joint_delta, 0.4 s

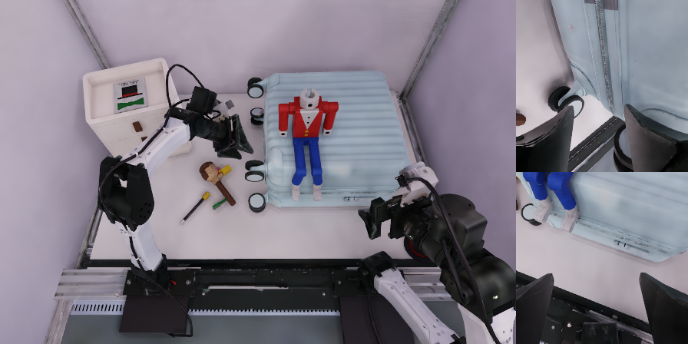R joints 22 26 73 -72 1 0, 101 -268 331, 85 33 -42, 36 -93 0, 84. L joints -20 106 88 -41 33 -31, 358 57 180, 22 -67 -71, -8 -74 67, 47. Camera -198 -24 971, 52 4 -85, 1 -100 -4

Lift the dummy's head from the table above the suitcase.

R500500500500500500501 L491581592302352356499
